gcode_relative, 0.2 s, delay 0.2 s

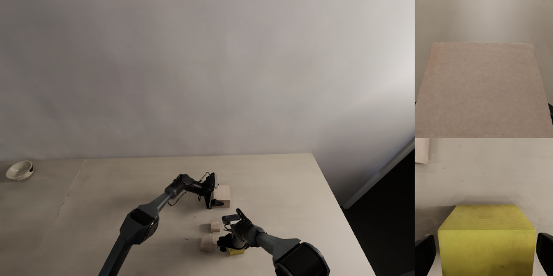R 229 -175 35, 8 2 -100, 14 -99 0, 95. L 447 -121 49, 2 -80 -60, -100 -1 -2, 80. Camera -42 -63 950, 70 0 -71, -1 -100 -1

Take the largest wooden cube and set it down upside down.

T1 G91 G1 X-0.3 Y0.0 Z-0.2 A-0.1 B0.0 C0.3 S90.1
T2 G91 G1 X0.8 Y-0.8 Z2.4 A-0.4 B-0.8 C0.0 S45.6
